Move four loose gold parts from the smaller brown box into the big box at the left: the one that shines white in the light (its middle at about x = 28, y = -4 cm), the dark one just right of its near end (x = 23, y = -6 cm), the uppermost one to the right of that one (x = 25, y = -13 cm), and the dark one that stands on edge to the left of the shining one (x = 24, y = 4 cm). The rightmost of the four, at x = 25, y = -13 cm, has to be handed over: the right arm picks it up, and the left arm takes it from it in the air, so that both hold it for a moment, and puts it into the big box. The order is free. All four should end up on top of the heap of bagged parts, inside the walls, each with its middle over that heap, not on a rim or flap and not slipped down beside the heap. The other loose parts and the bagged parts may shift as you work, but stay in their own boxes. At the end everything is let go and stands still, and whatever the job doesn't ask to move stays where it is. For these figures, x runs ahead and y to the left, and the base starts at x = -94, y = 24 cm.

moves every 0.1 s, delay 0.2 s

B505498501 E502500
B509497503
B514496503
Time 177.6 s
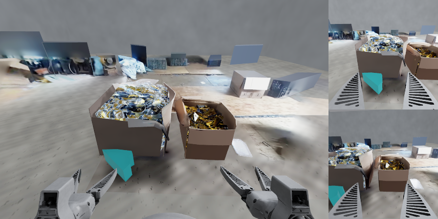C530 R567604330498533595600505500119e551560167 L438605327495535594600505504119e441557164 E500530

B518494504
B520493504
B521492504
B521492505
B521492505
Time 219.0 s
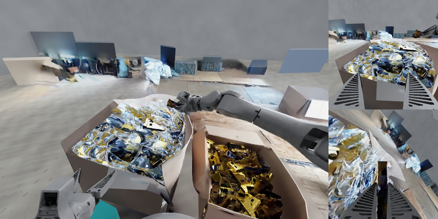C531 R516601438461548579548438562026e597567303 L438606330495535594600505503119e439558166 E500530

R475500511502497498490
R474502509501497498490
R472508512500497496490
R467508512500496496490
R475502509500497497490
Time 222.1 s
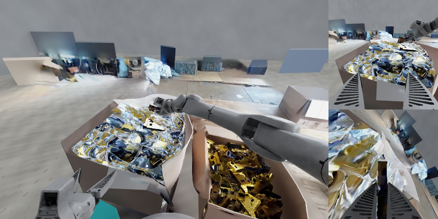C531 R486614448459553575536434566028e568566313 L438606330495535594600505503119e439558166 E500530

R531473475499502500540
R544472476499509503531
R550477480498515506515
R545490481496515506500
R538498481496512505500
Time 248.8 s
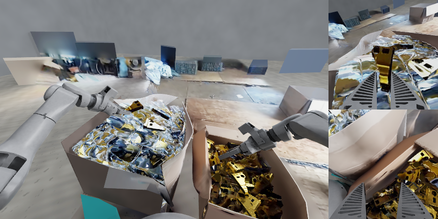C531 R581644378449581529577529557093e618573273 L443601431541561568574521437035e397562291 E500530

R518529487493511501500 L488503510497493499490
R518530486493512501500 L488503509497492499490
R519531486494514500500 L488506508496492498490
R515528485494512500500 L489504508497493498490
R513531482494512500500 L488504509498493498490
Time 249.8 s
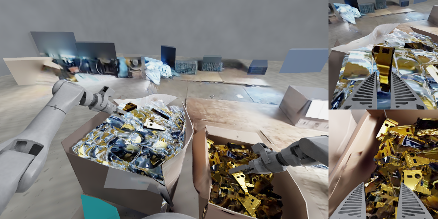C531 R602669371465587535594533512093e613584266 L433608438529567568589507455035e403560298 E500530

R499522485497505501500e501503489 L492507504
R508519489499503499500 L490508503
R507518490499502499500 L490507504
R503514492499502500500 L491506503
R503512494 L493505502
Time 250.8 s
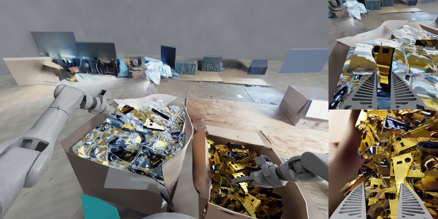C531 R607683364473589536595530496093e611587260 L427614441526568568592504461035e405560300 E500530

R501507496 L494504501
R500505496 L495503501
R500503498 L496502501
R500502498 L496500501
L497500500
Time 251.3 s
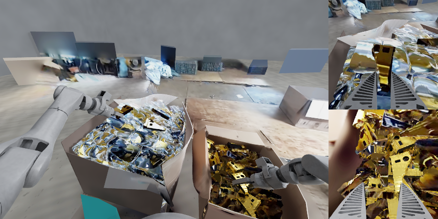C531 R608685363474590536595530495093e612588259 L426616441526568568592503462035e405560300 E500530

L497500500
L497500501
L497500500
L498500500
hold
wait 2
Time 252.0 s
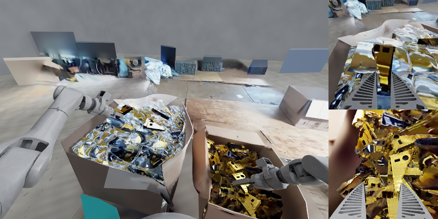C531 R609686363474590536595530495093e611588259 L425616441525568568592504462035e405560300 E500530

R498506503499501500460 L499498498500500500527
R496512505498502501460 L498495496500500500527
R496512507499501500471 L490487489499500500525
R496508508 L484479483
R496508507499500500500 L480475482
R498505505 L489486488
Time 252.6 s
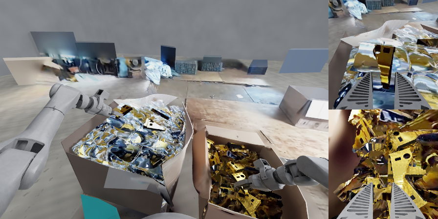C531 R607690364474590535595530493047e609589262 L422612439525569568592504462060e403559298 E500530

R499503507 L488486491
R498507505 L484479489
R497508505 L480474490
R498505505 L487480494
R499504504 L492482497
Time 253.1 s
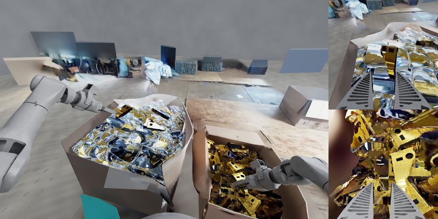C531 R606694366474590534595530492046e607590265 L413602432525569568592504462060e397556294 E500530

R499504504e501499502 L496481497
R499504503 L496483497
R502501505 L498486498
R501502503 L499489498
R500502502 L500491498
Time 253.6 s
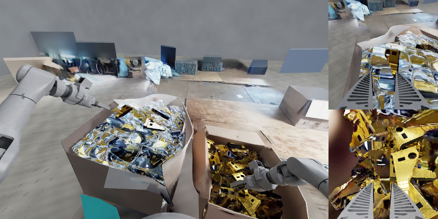C531 R605697367473590534595531492046e606590267 L408594431524569568593505462060e394551293 E500530

R500502502 L500493498
R500501502 L501493499
R500501502 L501494499
R500501502 L501495499
R500502502 L500495498
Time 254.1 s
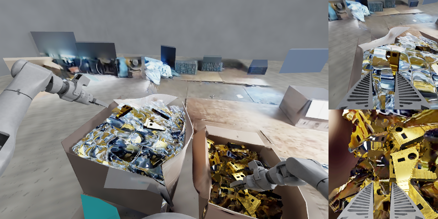C531 R605698367474590534595531492046e605590268 L407590430524569568593505462060e393548293 E500530

L501497499
L502499499
L503500499
L503500499
L503500499
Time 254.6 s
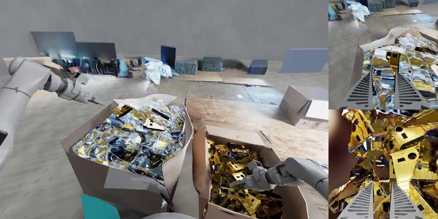C531 R605698368474590534595531492046e605590268 L406588430524569568593505462060e393547293 E500530

L503500499
L503500500
hold
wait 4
R500500500500500500460
R500500500500500500460
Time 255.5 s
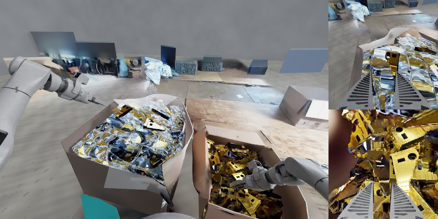C531 R605698368474590534595530492046e605590268 L407588430525569568592504462060e393547293 E500530

R500500500500500500470
R500500500500500500471
R500500500500500500471
R499482498
R499465497
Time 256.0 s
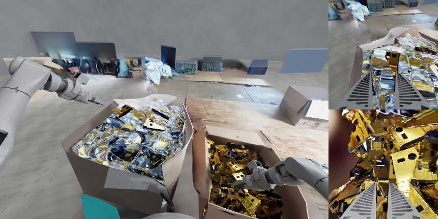C531 R605698368474590534595530492029e605590268 L407588430525569568593504462060e393547293 E500530

R499460492
R499462489
R499479491
R499497492
R499502495
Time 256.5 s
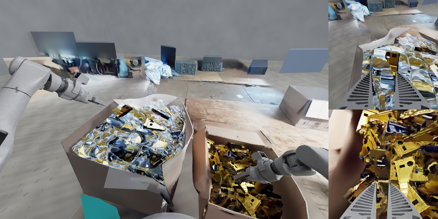C531 R605681368474590535595530492029e610587264 L407588430525569568592504462060e393547293 E500530

R500501496
R500500497
R499500497
hold
hold
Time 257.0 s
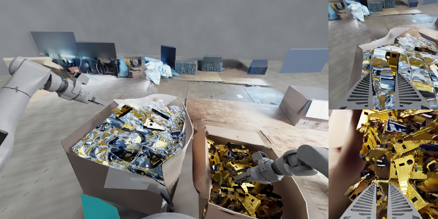C531 R604681367474590534595530493029e611587264 L407588430525569568592504462060e393547293 E500530

hold
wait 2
R495479509501499500490
R490458519502498499490
R485447525505495499490
R481447525507492499490e514482506
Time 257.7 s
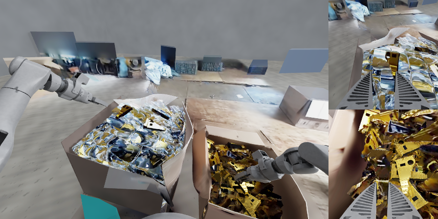C531 R604678367474590534595530493028e611587264 L407588430525569568592504462060e393547293 E500530

R482449524508492499490e517480503
R487447526509494499490
R480448525509494500490
R475450522509494500490
R472451521509494501490e509486503
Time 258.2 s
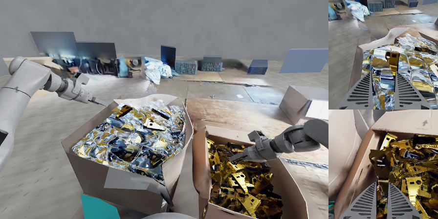C531 R594652378470587540595530506028e616580268 L407588430525569568592504462060e393547293 E500530

R468453519509494502490e511484503
R473452522510495501490
R468454521510495501490
R463455520509496502490
R459456518509495503490e504489509
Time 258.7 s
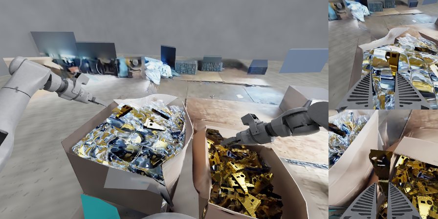C531 R578626387463578550593529522028e618574271 L407588430525569568592504462060e393547293 E500530

R456458516509495503490e506486508
R462457519509496502490
R456461517508495503490
R452462515508495503490
R456469512507496503490e497493513
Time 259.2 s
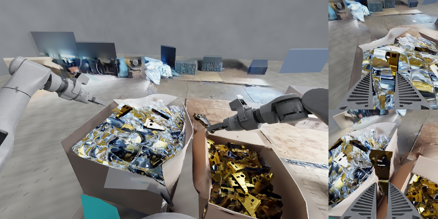C531 R560609393456570556590530533028e618572275 L407588430525569568592504462060e393547293 E500530

R462474511505497503490e500491511
R471474513505498502490
R480480509504499501490
R476484506504498501490
R469484506504497502490e494497512
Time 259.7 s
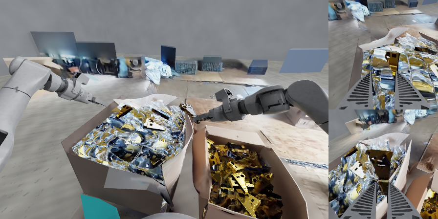C531 R540596398450564559586530541028e615570283 L407588430525569568592504462060e393547293 E500530

R465482508504497502490e492496515
R478483508503499501490
R476484507503498501490
R468487506503497501490
R464486507503497501490
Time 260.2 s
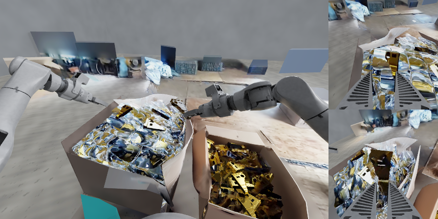C531 R526590399446560559584529546028e611570288 L407588430525569568592504462060e393547293 E500530

R476488506502498501490
R476489506502498500490
R469492506502498499490e487496515
R463490505503497499490e484495517
R476487506503498500490
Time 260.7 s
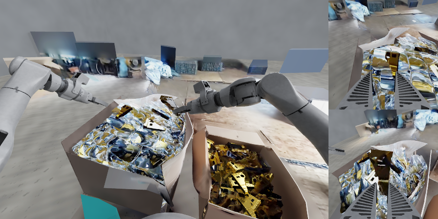C531 R511587401444559558581528551028e604571295 L407588430525569568592504462060e393547293 E500530

R475491506502498500490
R469496506501498499490
R463495504502497498490
R475494504502498499490
R475497503501497498490
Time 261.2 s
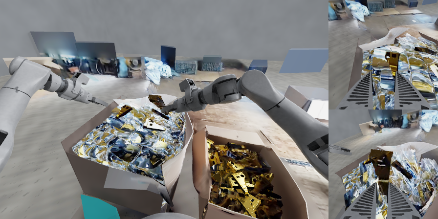C531 R496585402442558557580526555028e595570302 L407588430525569568592504462060e393547293 E500530

R469503504501497496490
R463501504501496496490
R475498503501497498490
R476501503500498497490
R470509503500497495490e479488513
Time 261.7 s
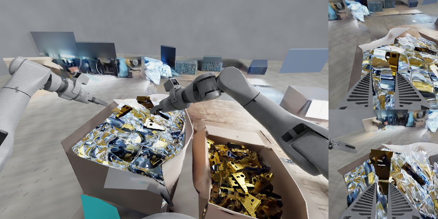C531 R481587402442561554578521559028e584568309 L407588430525569568592504462060e393547293 E500530

R464508503500496495490e475485514
R477498506501498498490
R478504504501497497490
R474515504500496494490
R469517502499496493490
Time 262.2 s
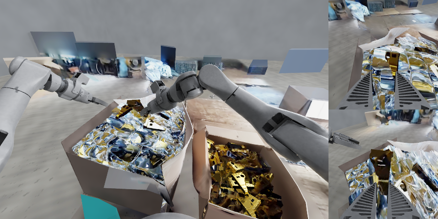C531 R469592403444566550576517563028e574563314 L407588430525569568592504462060e393547293 E500530

R479508502500497495490
R483513502499497494490
R483523503498496492490
R480524502498495491490e472478507
R486513503500496494490e480481505
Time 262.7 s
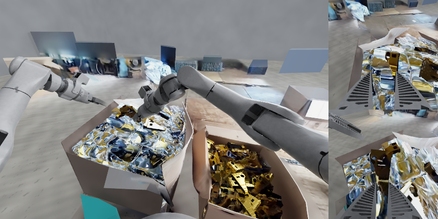C531 R459601403448572546574511567028e563559317 L407588430525569568592504462060e393547293 E500530

R491505508
R494512506501500499490
R495516503
R495513502500499499490
R496511502
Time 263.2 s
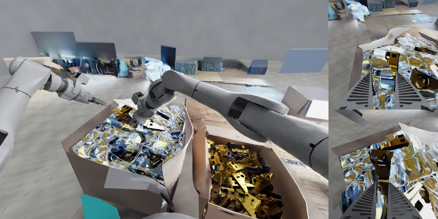C531 R453612404453578542571506570028e554554318 L407588430525569568592504462060e393547293 E500530

R497507503
R497504504
R498506503
R498506502500500499490
R498506501
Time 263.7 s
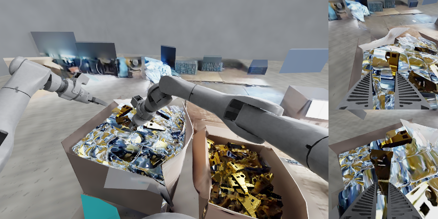C531 R452617404453578541570505571028e552555318 L407588430525569568592504462060e393547293 E500530

R498505502
R499502503
R499500502
R499500502
R499500502
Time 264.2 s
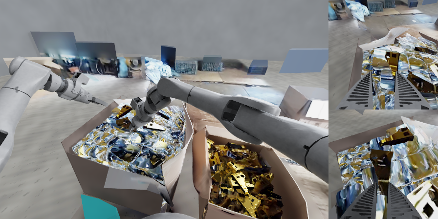C531 R451620404454579540570505571028e551555317 L407588430525569568592504462060e393547293 E500530

R499500502
R499500502
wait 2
R502497499500500500523
R503494498500500500523
R511477491500500500521
R518462484
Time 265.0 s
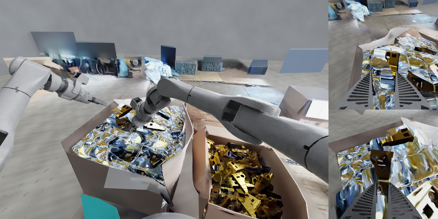C531 R451619404453579541570505571037e552555318 L407588430525569568592504462060e393547293 E500530

R519456485
R517456487
R512451492
R509449495e508467509
R505468498e507475506
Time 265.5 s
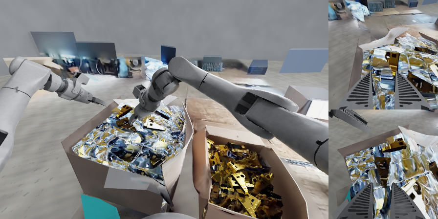C531 R457601398453578541570505571048e558552320 L407588430525569568592504462060e393547293 E500530

R504484505
R501497501
hold
hold
hold
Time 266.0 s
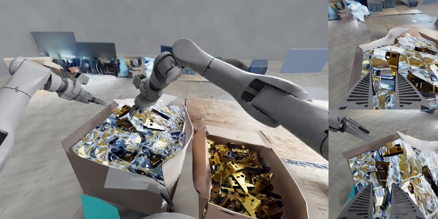C531 R459589397454579541570505571048e560544322 L407588430525569568592504462060e393547293 E500530

hold
hold
hold
hold
hold
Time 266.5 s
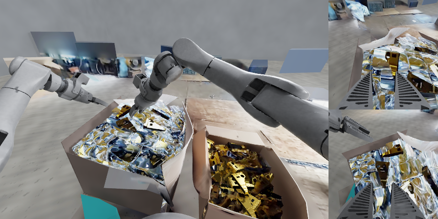C531 R459589397454579541570505571048e560543322 L407588430525569568592504462060e393547293 E500530

hold
hold
hold
hold
hold
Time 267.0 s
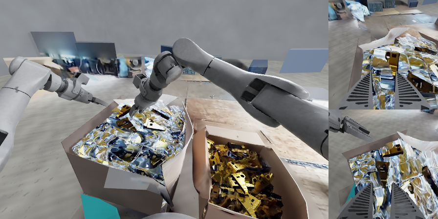C531 R459589397454579541570505571048e560543322 L407588430525569568592504462060e393547293 E500530

hold
hold
